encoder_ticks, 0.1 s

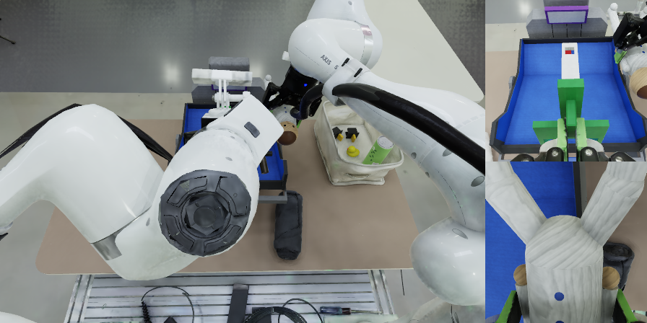R joints 33 8 -12 -85 16 91 24, 529 -134 299, -11 22 -97, -7 -97 -22, 79. L joints -17 -32 -34 -113 23 118 -58, 346 16 470, 76 -2 -65, -2 -100 0, 9. Camera 0 2 897, 55 -3 -83, -2 -100 3
2422,2141,1908,1076,2230,3083,2318,79,1851,1685,1656,757,2305,3389,1393,9

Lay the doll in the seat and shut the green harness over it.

2437,2158,1922,1109,2250,3064,2353,39,1852,1685,1657,753,2307,3391,1393,0
